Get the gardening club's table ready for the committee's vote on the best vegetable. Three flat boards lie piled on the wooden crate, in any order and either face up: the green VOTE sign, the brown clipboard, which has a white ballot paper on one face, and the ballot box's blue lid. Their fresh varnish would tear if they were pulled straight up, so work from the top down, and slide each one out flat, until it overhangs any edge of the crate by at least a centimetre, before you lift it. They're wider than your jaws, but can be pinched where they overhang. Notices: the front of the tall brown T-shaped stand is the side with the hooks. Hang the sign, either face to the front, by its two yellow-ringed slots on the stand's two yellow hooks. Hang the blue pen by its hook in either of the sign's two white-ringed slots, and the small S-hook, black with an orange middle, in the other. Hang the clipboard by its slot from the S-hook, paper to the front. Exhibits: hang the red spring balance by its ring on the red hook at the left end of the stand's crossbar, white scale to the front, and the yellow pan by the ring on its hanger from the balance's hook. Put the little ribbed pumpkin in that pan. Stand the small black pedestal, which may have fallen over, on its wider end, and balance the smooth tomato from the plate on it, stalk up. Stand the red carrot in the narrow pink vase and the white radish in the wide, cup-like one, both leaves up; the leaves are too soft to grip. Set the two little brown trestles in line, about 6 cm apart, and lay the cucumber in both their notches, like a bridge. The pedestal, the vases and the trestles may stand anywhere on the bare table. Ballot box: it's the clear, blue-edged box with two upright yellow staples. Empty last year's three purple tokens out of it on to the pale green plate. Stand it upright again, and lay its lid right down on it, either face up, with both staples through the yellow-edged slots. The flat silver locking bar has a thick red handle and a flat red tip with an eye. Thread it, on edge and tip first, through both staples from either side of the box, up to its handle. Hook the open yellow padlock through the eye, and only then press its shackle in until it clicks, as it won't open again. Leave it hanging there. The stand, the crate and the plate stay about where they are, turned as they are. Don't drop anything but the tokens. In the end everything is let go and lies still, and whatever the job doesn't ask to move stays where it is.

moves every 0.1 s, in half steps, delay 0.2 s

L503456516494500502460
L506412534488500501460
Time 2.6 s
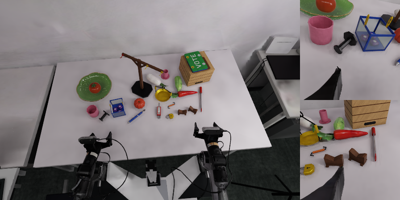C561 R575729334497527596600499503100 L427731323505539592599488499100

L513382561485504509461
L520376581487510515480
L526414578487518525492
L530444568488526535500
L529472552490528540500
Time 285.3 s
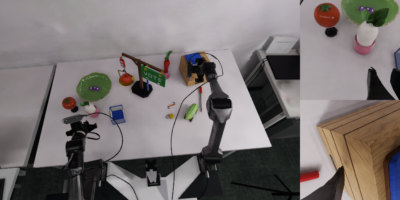C561 R578727432491584554497446584099 L409708331474563573596508527023

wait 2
R500506500
R500514500
R500514500
R500510500
R504506492
R507506484
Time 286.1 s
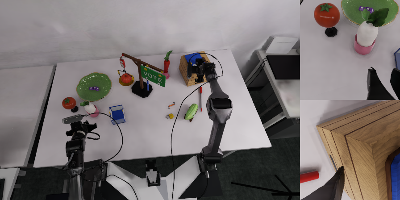C561 R578727432491583555497445583099 L409708331474563573596508527023

R509504480
R507504484
R507504484
R509504484
R511504483
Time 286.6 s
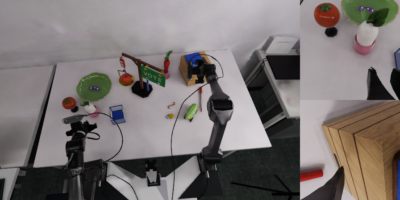C561 R577727430491583555495445583099 L409708331474563573596508527023

R513506481
R511504487
R508504492
R508504498
R508504498
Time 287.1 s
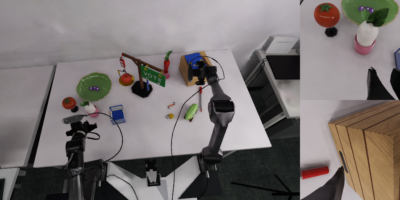C561 R578727427491583555495445583099 L409708331474563573596508527023

R508504498
R508504498
R506504498
R504504498
R502504500
R502504500
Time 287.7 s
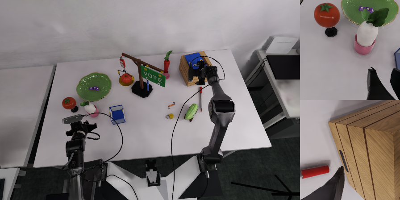C561 R579727427491583555496445583099 L409708331474563573596508527023

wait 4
R498504500
R498508500
R501506490
R503506482
R503506484
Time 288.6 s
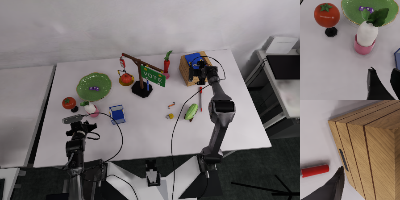C561 R579727427491583555496445583099 L409708331474563573596508527023

R503506480
R505506478
R505504478
R507504478
R507506476
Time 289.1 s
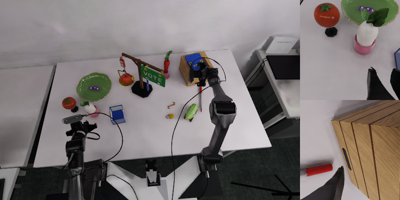C561 R580727424491583556496444583100 L409708331474563573596508527023

R507506476
R505504482
R503504488
R502504492
R502504492
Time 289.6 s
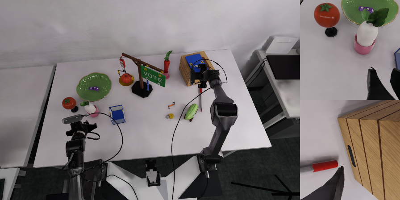C561 R580727421491583556496444583100 L409708331474563573596508527023

R502504492
R502504494
R500504496
R500504496
R500504496
R500504496
R500504498
R500504498
hold
R500490498
R500478498
R502466498
R500456502
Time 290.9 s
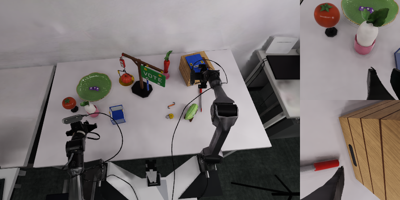C561 R581727420491583555496445583100 L409708331474563573596508527023

R500460508
R499464512508500498500
R501468516508500498500
R501470516508500498500
R501470516510500499500
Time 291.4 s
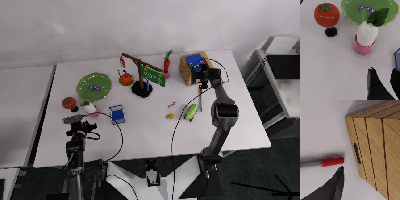C561 R581726418490586551496449586100 L409708331474563573596508527023

R501474516510500499500
R499478514508502498500
R499482512508502498500
R500488508
R498494504
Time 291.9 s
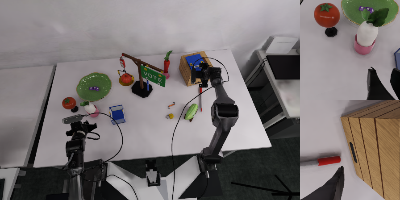C561 R581724419490585552497448585100 L409708331474563573596508527023

hold
hold
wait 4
R491506520
R486510541
R481514555
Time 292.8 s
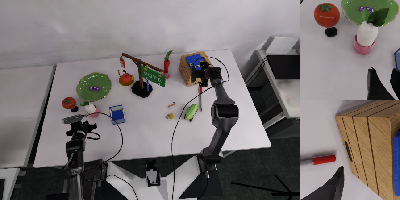C561 R581721421492583555497445583100 L409708331474563573596508527023

R483522553
R488526537494498502500
R495526522494498500500
R497530510494500500500
R498532504
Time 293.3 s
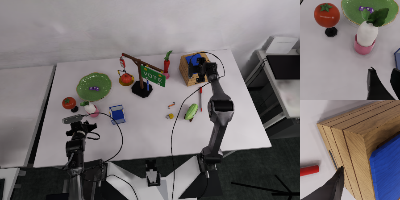C561 R578722430491582556497443582100 L409708331474563573596508527023

R498532502
R500532500
R500528500
R500524500
R504518492
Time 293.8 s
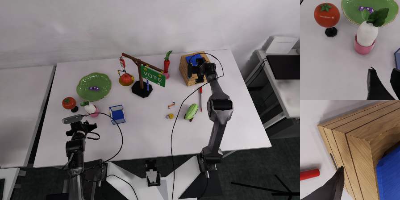C561 R578725431491583555496444583100 L409708331474563573596508527023

R509516482
R511514475
R512508471
R514508471
R514508473
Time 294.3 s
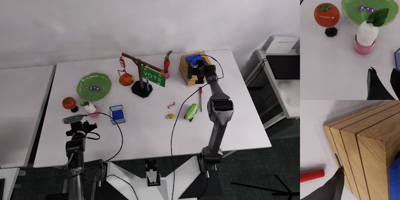C561 R578727429492583555496444583100 L409708331474563573596508527023

R511508477
R511508479
R509508480
R511508479
R509508482
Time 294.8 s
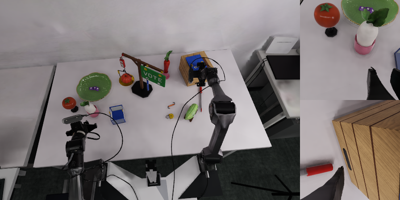C561 R579727424492583555496444583100 L409708331474563573596508527023

R507508488
R506508494
R506508496
R506508496
R506508496
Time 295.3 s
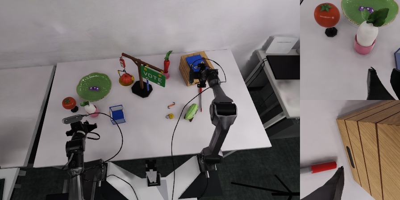C561 R580727422492583555496444583100 L409708331474563573596508527023

R504508496
R504508496
R504506496
R502506496
R502506496
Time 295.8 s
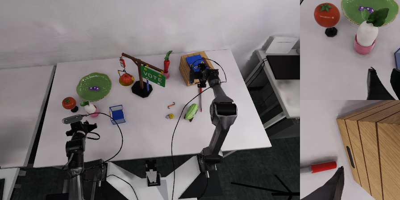C561 R580727422491583555496444583100 L409708331474563573596508527023

R502506496
R502506496
R502506498
R502506498
R500504498
R500504498
R500504498
R500504498
R500504498
R500504498
R500504498
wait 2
R500488498
R500474498
R500462500
R500452500
R498454506
R495458510508498498500
R495460514510498499500
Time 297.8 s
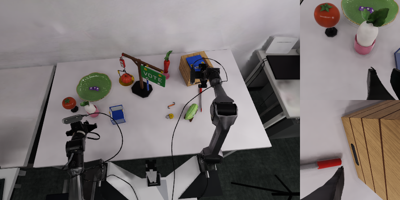C561 R581727420491586551497449586100 L409708331474563573596508527023

R495460516512498499500
R495460516512498499500
R495460518512498499500
R495464516512498499500
R495476510508498498500
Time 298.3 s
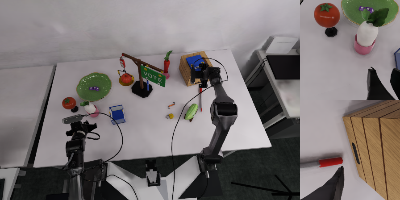C561 R581725420491586550497449586100 L409708331474563573596508527023

R496486506
R496494506
R498498504
hold
R491508522
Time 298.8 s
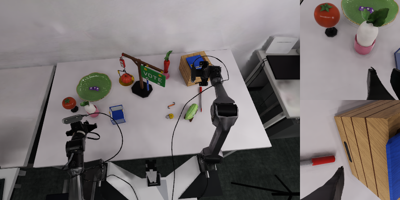C561 R581722421491584554497446584100 L409708331474563573596508527023

R484516541
R486520535
R491532522
R495534512494500502500
R498536508494500502500
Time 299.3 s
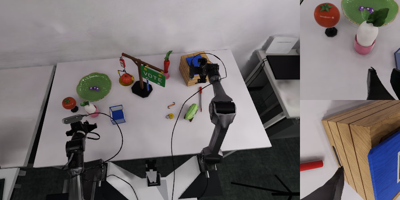C561 R579721427491582556496443582100 L409708331474563573596508527023

R498538502
R498540500
R498540500
R498538498
R498532496
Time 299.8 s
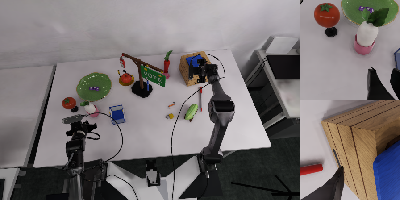C561 R579724429492582556496444582100 L409708331474563573596508527023

R501524488
R503522480
R507520476
R505512482
R505512480
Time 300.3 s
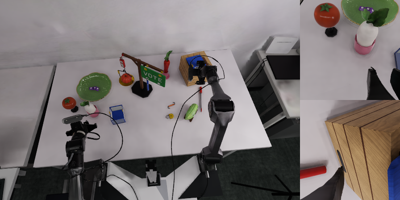C561 R579727428492583555495444583100 L409708331474563573596508527023

R505512478
R507512476
R507512478
R507512484
R505512490
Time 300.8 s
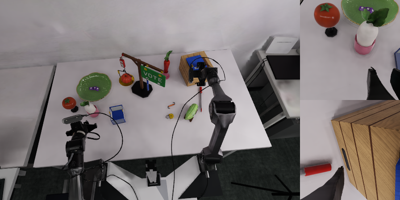C561 R579727425491583555494444583100 L409708331474563573596508527023

R504512492
R504512492
R504512492
R504510492
R504510492
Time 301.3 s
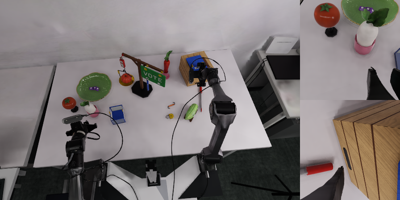C561 R579727424491583555495444583100 L409708331474563573596508527023

R504510494
R502510494
R502508496
R502508496
R502508496
R502508496
R502506496
R502506496
R502506496
R502504498
R502504498
R502504498
R502504498
R500504498
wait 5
R500506498
R500508500
R500506494
R503506486
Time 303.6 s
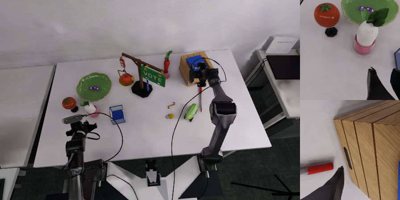C561 R580727424491583556495444583100 L409708331474563573596508527023

R503506482
R501506484
R497504490
R494504494
R494504494
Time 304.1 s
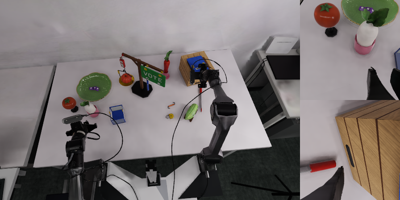C561 R581727422491582556496443582100 L409708331474563573596508527023

R494504494
R494504496
R494504496
R494504496
R496504496
R496504498
R496504498
R496504498
R496504498
R496504498
R496504498
R496502498
R498502498
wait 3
R500486498
R500470498
R500458500
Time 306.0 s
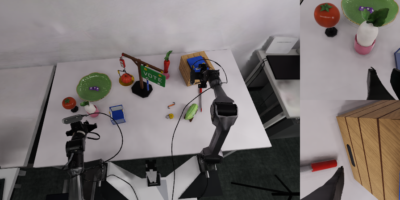C561 R581727422491582556496444583100 L409708331474563573596508527023

R502444504
R503448510508502498500
R503452518514504499500
R505452524518504499500
R505452526518504499500
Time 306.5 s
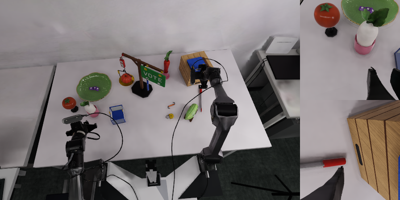C561 R580726418490587548496451587100 L409708331474563573596508527023

R507454526518502497500
R507454526518502499500
R505456526518502499500
R503460524518502499500
R503466520516502499500
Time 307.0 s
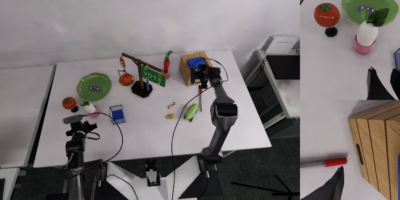C561 R580726418490587548496451587100 L409708331474563573596508527023

R503478514510500499500
R502490508
R500498504
hold
hold
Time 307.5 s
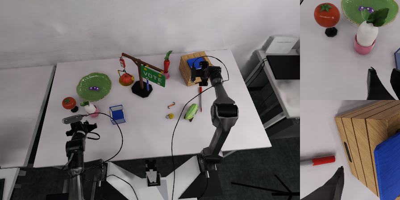C561 R581721421491584554497445584100 L409708331474563573596508527023

hold
R500494498516502499460
R498486496530504498460
R501480488542506498460
R499476484548506499466
R501476478548506499479
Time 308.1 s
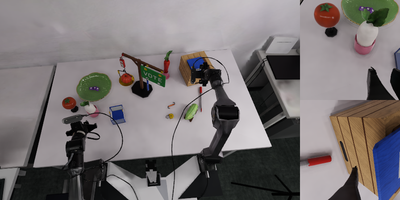C561 R581720420493578562497438578061 L409708331474563573596508527023

R501476474550506499492
R501480474550506501500
R501484474550504501500
R503490478548506499500
R505496482548506499500
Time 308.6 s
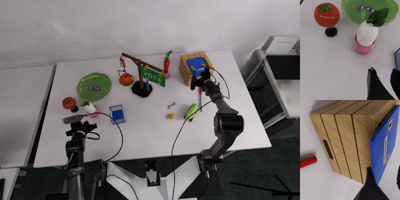C561 R581715414496553585498415553033 L409708331474563573596508527023

R505504488548504499500
R506514494546504499500
R502518496530504500500
R500520498520502501500
R500522500514502501500
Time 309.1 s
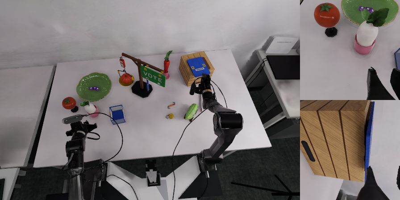C561 R582715410499522597496403522033 L409708331474563573596508527023

R502528500512502503500
R502532498512502503500
R502530498512502503500
R502526498508502502500
R500520496
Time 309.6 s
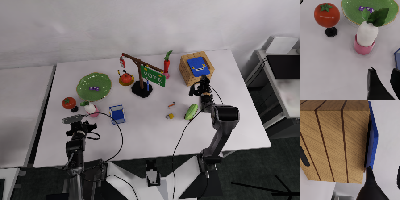C561 R582717411500510600495401510033 L409708331474563573596508527023

R500516496
R500516494
R502518494
R502518496
R502514496
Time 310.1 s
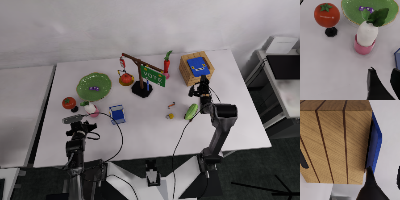C561 R582718411500506600495400506033 L409708331474563573596508527023

R500508498
hold
hold
hold
hold
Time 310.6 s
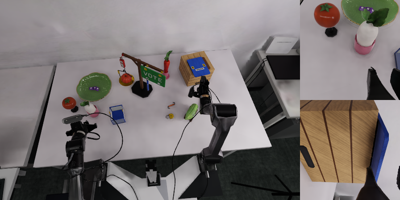C561 R582720410501508600496400508033 L409708331474563573596508527023

R503500520
R506500536
R506498536
R504498536
R506500534
R506500532500500498500
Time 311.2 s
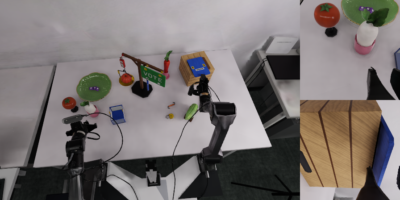C561 R582720414500507600496400507033 L409708331474563573596508527023

R508500529
R507500522
R507498514
R506498508
R506488504498500498478
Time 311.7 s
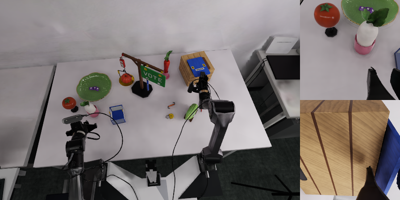C561 R583720419500506600497400506033 L409708331474563573596508527023

R506476504498500498478
R506476504500500498488
R506474504
R506478504502500498489
R506480504502500498490
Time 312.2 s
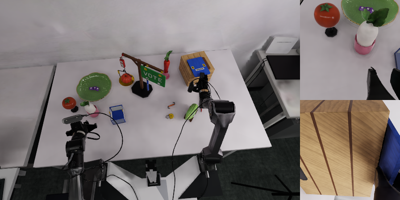C561 R583720420500508600497400508011 L409708331474563573596508527023

R504482504
R504492502
R502494502
R502496500
hold
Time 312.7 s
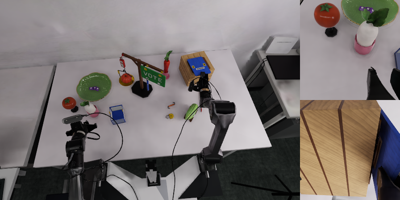C561 R583718420501508600497400508005 L409708331474563573596508527023

hold
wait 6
R500482500
R500466500
R494444500
R490430501502500504497
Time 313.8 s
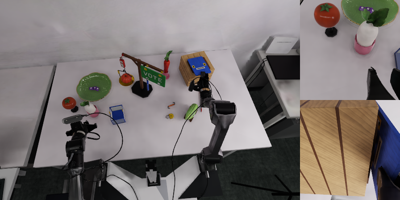C561 R584717420501508600496400508005 L409708331474563573596508527023

R470416504503496516497
R452410507504494530497
R432410504506490542497
R424414502507488548497
R420420496505486552497
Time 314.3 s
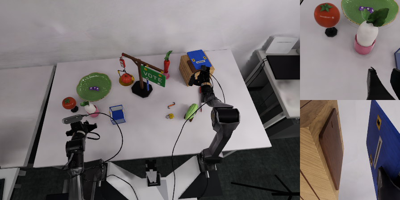C561 R581703421499506600500400506005 L409708331474563573596508527023

R420424494505486552497
R421428488503486552497
R423430486503486552497
R423434482501484552497
R423436482501484552497
